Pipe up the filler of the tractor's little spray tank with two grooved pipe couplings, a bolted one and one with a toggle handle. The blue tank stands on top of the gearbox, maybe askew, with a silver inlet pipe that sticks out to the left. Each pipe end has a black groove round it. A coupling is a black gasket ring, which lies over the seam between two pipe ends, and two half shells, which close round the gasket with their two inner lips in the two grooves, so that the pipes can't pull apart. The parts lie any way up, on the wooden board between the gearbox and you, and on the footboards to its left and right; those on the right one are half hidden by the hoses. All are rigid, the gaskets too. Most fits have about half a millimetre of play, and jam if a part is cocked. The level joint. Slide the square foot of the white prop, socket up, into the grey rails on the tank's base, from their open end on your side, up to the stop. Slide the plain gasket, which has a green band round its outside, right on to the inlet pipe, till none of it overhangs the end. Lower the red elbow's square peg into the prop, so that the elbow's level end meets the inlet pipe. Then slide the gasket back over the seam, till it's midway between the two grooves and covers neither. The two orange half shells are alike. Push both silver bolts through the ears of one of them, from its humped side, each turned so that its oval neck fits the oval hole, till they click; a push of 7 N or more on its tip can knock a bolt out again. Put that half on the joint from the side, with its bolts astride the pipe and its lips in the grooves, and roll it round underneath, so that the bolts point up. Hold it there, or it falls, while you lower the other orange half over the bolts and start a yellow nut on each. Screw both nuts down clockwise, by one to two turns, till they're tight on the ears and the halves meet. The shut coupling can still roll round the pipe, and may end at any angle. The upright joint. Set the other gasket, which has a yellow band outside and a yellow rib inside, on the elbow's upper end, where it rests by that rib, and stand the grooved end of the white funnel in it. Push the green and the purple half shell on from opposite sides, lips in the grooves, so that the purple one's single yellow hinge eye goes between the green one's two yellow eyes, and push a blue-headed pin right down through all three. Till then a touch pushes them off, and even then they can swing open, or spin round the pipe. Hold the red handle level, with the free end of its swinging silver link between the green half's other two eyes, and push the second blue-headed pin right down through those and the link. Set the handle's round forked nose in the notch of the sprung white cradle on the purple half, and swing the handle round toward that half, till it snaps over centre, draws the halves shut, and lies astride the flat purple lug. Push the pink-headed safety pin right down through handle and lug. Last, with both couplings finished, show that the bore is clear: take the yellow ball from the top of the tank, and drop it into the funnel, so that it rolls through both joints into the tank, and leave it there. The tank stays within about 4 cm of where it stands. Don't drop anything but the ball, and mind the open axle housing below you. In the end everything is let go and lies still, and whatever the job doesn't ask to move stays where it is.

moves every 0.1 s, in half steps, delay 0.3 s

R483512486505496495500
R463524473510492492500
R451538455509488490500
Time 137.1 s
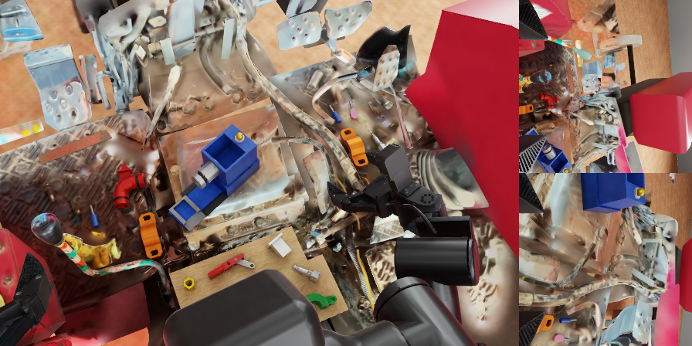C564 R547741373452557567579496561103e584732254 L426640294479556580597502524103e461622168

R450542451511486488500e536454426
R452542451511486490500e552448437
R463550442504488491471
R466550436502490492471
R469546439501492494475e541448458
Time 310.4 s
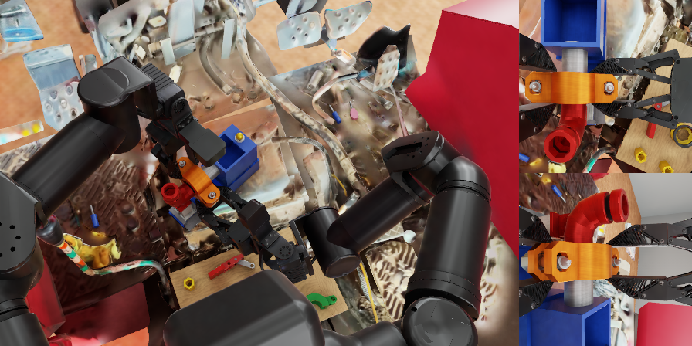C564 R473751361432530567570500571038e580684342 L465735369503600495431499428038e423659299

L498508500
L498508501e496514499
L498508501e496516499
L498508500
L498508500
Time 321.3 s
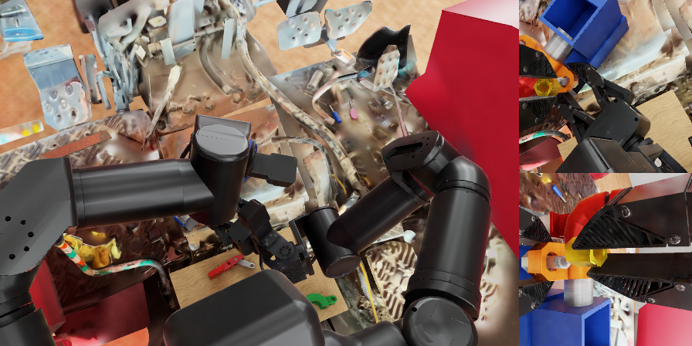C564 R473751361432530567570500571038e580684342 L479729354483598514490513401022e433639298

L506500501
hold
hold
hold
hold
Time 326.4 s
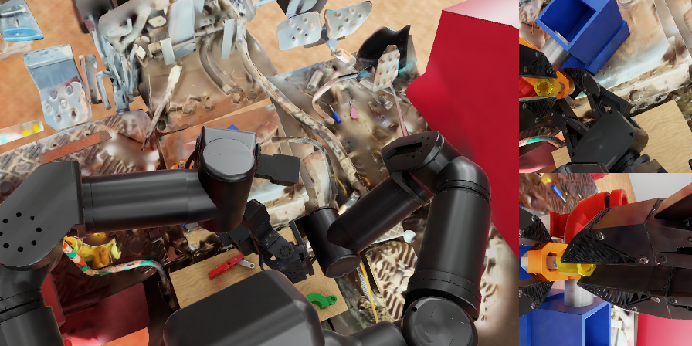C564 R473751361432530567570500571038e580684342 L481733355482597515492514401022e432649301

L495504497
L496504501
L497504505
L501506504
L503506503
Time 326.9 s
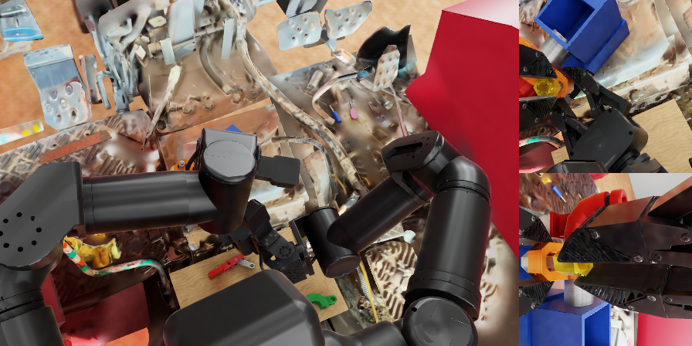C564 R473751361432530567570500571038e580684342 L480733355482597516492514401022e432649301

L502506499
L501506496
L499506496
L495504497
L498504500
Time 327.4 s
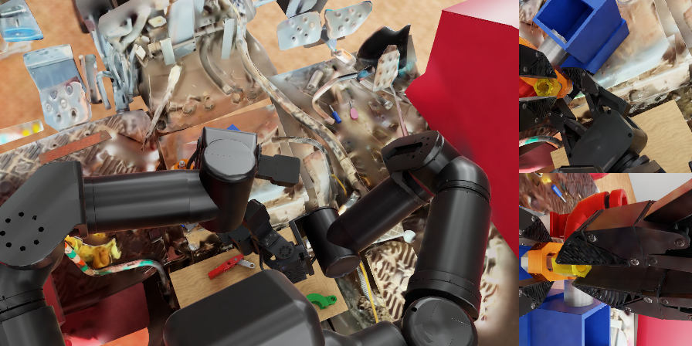C564 R473751361432530567570500571038e580684342 L480734355482597515492514401022e433649301

L501506502
L500508502
L498510501
L498510501
L498512501
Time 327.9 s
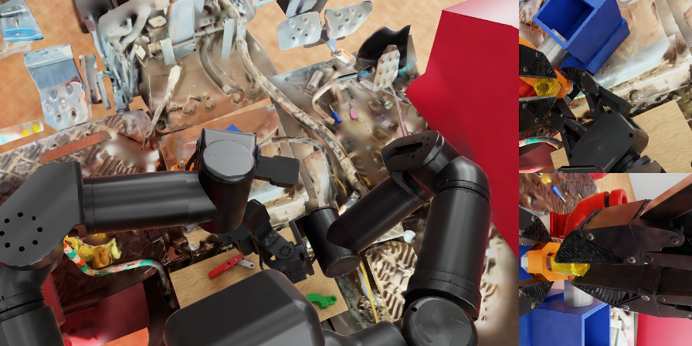C564 R473751361432530567570500571038e580684342 L480735355482597515492514401022e432650301

L498510501
L500500500
L500500500
hold
hold
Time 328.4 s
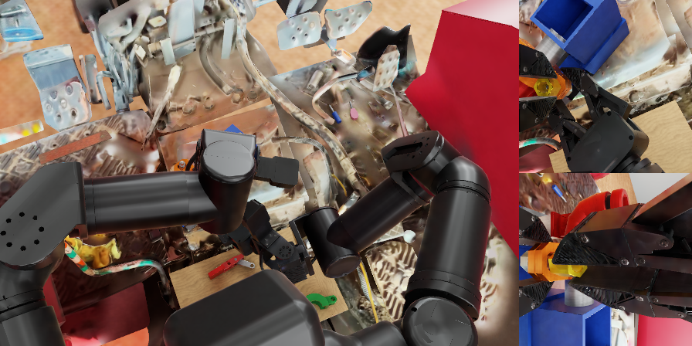C564 R473751361432531567570500571038e580684342 L480735355482597515492514401022e432650301

hold
L500502500495528505490
L500502500490556508490
L494500501489566512490
L494500501489566512490
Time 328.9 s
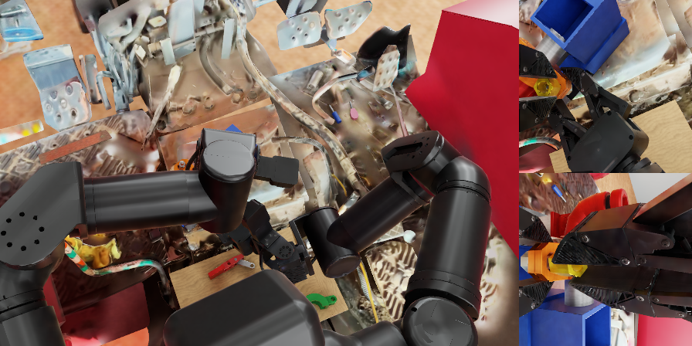C564 R473751361432530567570500571038e580684342 L481736356482597515484512402022e432649301

L494500501489566512490
L494500501489564510490
L494500501487562509490
L494500501487564511490
L496502501489564512490
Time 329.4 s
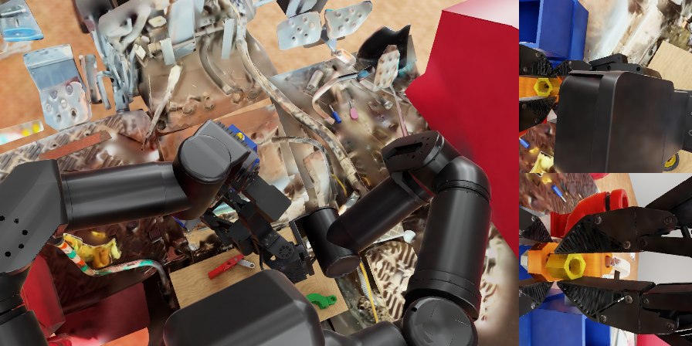C564 R473751361432530567570500571038e580684342 L481736355483597516429499430022e428643298

L497502503489562512490e508520508
L497502503487562511490e513526513
L501504502487564509490
L501504502487564509490
L501504502487564509490
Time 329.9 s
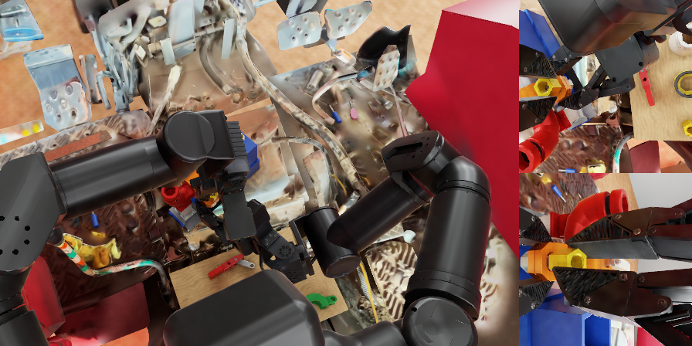C564 R473751361432530567570500571038e580684342 L480735355482597515403484484022e429645299

L503504503493534504490
L506512501
L500506500
hold
hold
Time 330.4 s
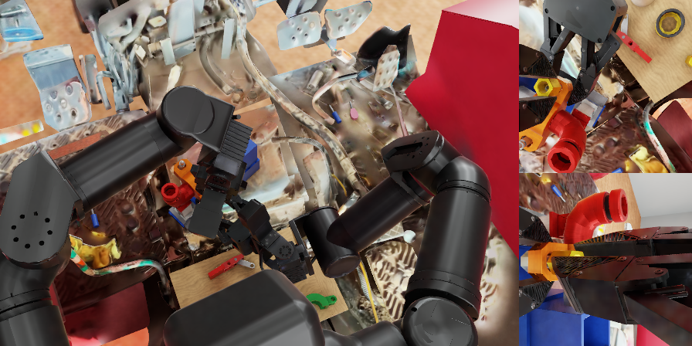C564 R473751361432530567570500571038e580684342 L480736356482597515405479525022e433654302

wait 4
L498502500500500500514
L498502500500500500509
L498502500500500500507
hold
hold
hold
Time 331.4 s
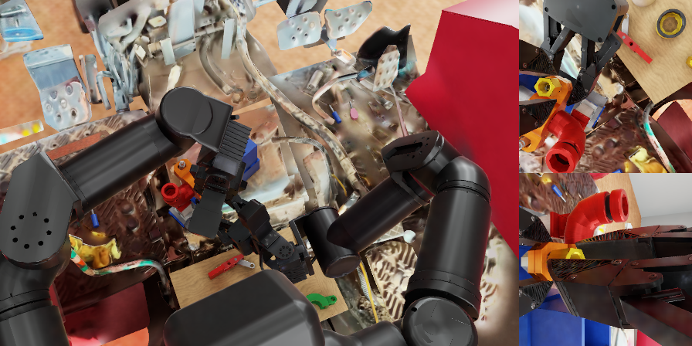C564 R473751361432530567570500571038e580684342 L480736356482597515405479524029e431655302

hold
L502498499506490493500
L502496499510480484500
L500496498509478480500
L499498498509476480500
L499500498508474485500
L499500496505474489500
L501500496503452486500
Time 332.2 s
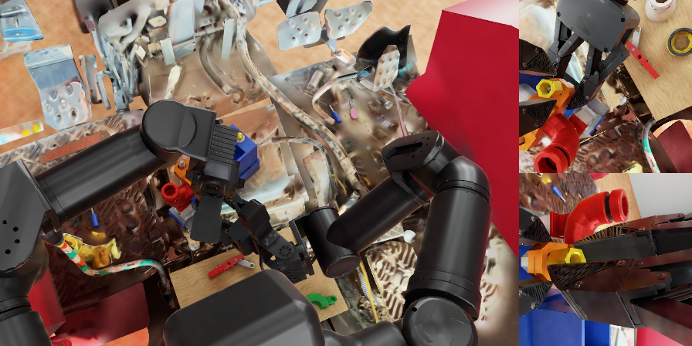C564 R473751361432530567570500571038e580684342 L480736356492598520401490507029e423656299

L499500496504428483500
L499502494504420483500
L502502490502420482500
L506502491503422480500e498502500
L506502491505422481500e509498506
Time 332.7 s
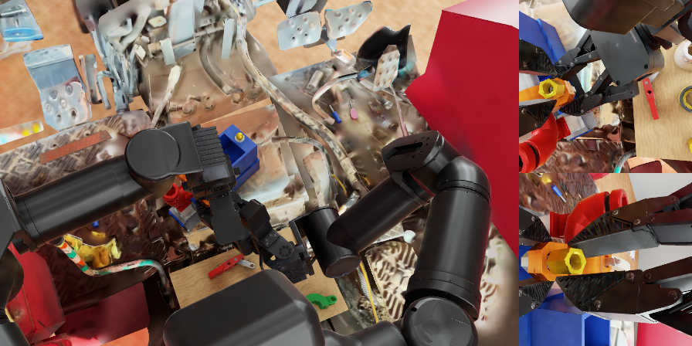C564 R473751361432530567570500571038e580684342 L479735357493597522411504456029e415660295

L501498496506422485500
L508500494504422483500
L514502493505422481500
L516504494505422481500e552522525
L516504494503446486500e541514518
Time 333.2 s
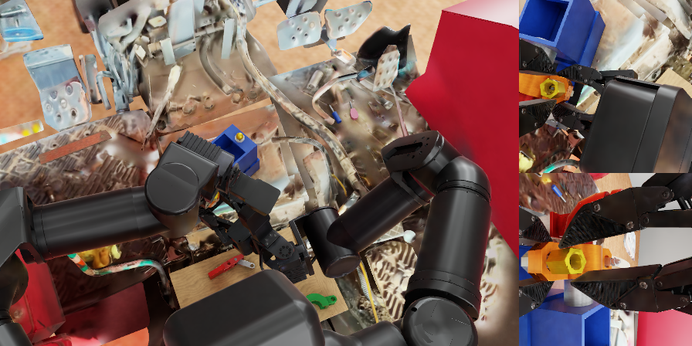C564 R473751361432530567570500571038e580684342 L478735356493597522469518407029e417664296

L513498499502470492500
L508500500501486494493
L506500499500496498493
L504498499500500500494
hold
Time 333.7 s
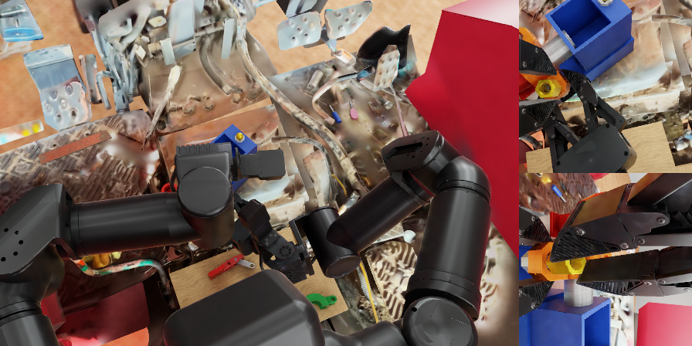C564 R473751361432530567570500571038e580684342 L480736356494597521513522403028e424668300

hold
hold
hold
L500500500498534508500
L500500500496570516500
L490498500495580519500
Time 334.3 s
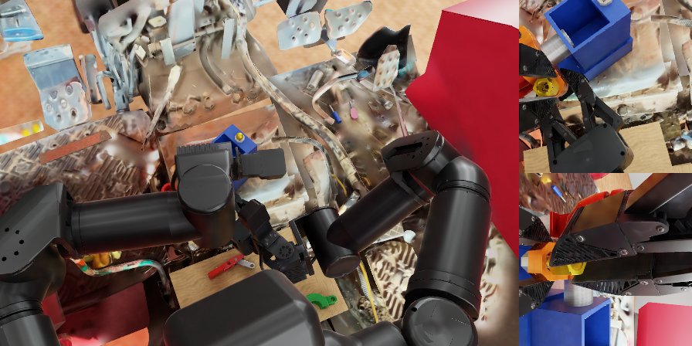C564 R473751361432530567570500571038e580684342 L480736355494598521513522403023e423666299

L483498504497578520500
L484496506497578520500
L484496508497578520500e485442484
L485496511498578518500e498444491
L487494511498578518500
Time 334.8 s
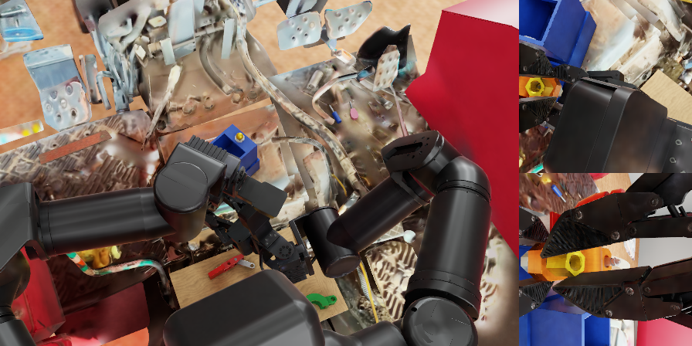C564 R473751361432530567570500571038e580684342 L482736354495598521442514420023e417658296

L489494512498578518500
L493496513498578518500
L495496511498578518500
L497496512498578518500e553478519
L500496510496578517500e561482521
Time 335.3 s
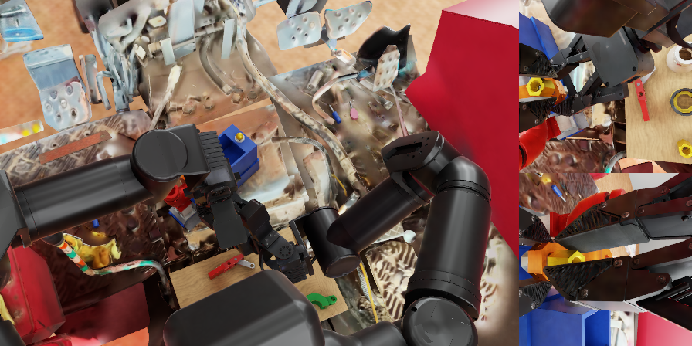C564 R473751361432530567570500571038e580684342 L480737354494598520402498482023e419649295

L500496508495580519500
L503498505496568516500
L506498501497556512500
L506500499499530506500
L506500499500506502500
